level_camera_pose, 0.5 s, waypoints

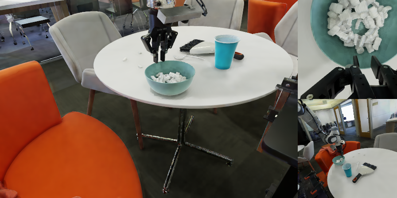R 19 277 639, -6 100 0, -84 -5 -54, 27. Camera 372, -4 58 82, 100 7 0
R505569410494600500416495446027

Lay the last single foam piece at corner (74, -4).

R504583409491599506418496444027
